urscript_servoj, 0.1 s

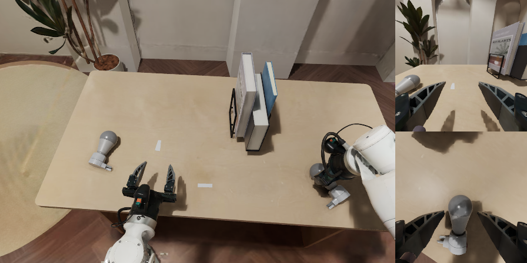R joints -38 -54 46 -55 -13 48 63, 573 -308 55, 26 7 -96, 70 -70 14, 75. L joints 109 -92 -89 -102 1 -3 1, 480 196 91, 99 2 -10, 2 -100 2, 67. Camera 175 23 770, 55 10 -83, 17 -99 0
servoj([-0.6582, -0.9453, 0.7949, -0.9646, -0.2297, 0.8371, 1.0993]) # right
rq_move(29) # right
servoj([1.8978, -1.6112, -1.5604, -1.7719, 0.0199, -0.0445, 0.0134]) # left
rq_move(53) # left

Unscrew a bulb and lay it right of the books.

servoj([-0.5777, -1.0412, 0.7196, -0.7887, -0.2794, 0.7929, 1.1146]) # right
rq_move(33) # right
rq_move(56) # left
